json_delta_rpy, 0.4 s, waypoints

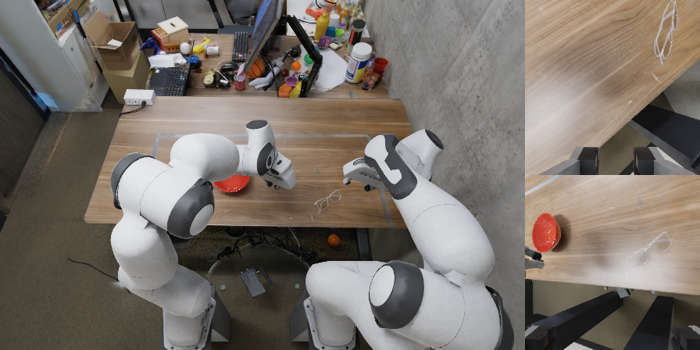R 323 -324 297, 2 47 -88, -2 -88 -47, 78. L 388 -49 181, -23 -21 -95, -57 -76 31, 23. Camera -185 -1 1176, 53 -1 -85, 0 -100 1

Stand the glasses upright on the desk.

{"right": {"position": {"x": 3.4, "y": 1.6, "z": -1.4}, "rotation": {"roll": 2.0, "pitch": 0.3, "yaw": 1.3}}, "left": {"position": {"x": 14.9, "y": -63.1, "z": -36.3}, "rotation": {"roll": -4.5, "pitch": 3.1, "yaw": -6.8}, "grip": 0.31}}
